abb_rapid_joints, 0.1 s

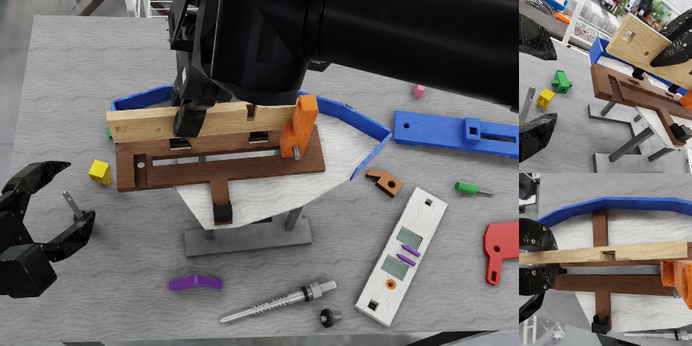R joints -108 -13 110 -81 118 -48 -46, 500 33 238, -2 26 -97, -100 -8 0, 13. L joints -40 76 -81 -125 19 14 11, 450 172 147, 72 -51 -48, -67 -32 -67, 72. Camera 153 3 867, 40 -10 -91, -6 -99 8
T_ROB_R: MoveAbsJ [-107.7,-12.6,110.0,-80.9,118.1,-47.8,-45.5], vmax, fine, tool0;
T_ROB_R: g_MoveTo 13.2;
T_ROB_L: MoveAbsJ [-40.2,75.6,-80.5,-125.3,18.7,14.5,11.4], vmax, fine, tool0;
T_ROB_L: g_MoveTo 71.9;

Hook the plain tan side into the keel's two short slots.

T_ROB_R: MoveAbsJ [-107.2,-12.9,110.1,-81.6,118.1,-47.8,-44.8], vmax, fine, tool0;
T_ROB_R: g_MoveTo 0.0;
T_ROB_L: g_MoveTo 71.7;
